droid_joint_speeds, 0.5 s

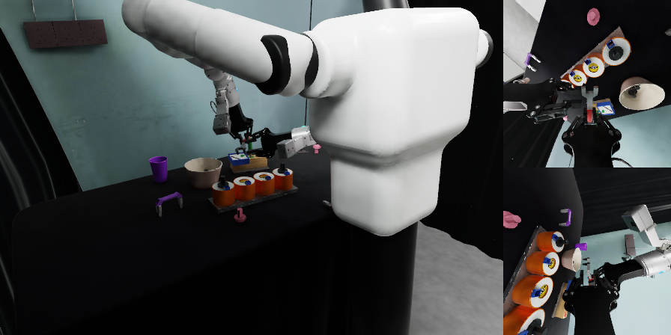R joints 61 46 -101 -115 -18 33 -11, 429 41 181, 71 66 -26, 21 15 97, 24. L joints -112 20 122 -80 52 -49 -3, 485 30 182, 11 -37 -92, 63 74 -22, 14. Camera -438 532 525, 80 -46 -39, -50 -87 -1

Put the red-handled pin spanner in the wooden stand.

[-0.03, -0.13, 0.03, 0.14, 0.02, 0.01, -0.04, 0.67, 0.00, 0.00, 0.00, 0.00, 0.00, 0.00, 0.00, 1.00]
